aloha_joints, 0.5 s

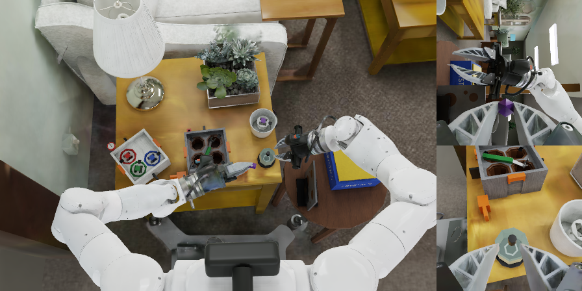R joints -18 -40 -21 -66 49 -11 46, 450 -183 109, 11 65 -76, 99 -16 0, 32. L joints 34 -49 30 -82 -143 4 -54, 372 -67 208, 32 -95 3, -1 3 100, 15. Camera -11 26 1423, 35 0 -94, -4 -100 -1
[0.597, -0.850, 0.520, -1.424, -2.497, 0.070, -0.946, 0.14, -0.309, -0.692, -0.369, -1.145, 0.861, -0.196, 0.806, 0.29]

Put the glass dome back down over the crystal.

[0.597, -0.850, 0.520, -1.424, -2.497, 0.070, -0.946, 0.09, -0.279, -0.718, -0.426, -1.124, 0.886, -0.199, 0.797, 0.29]
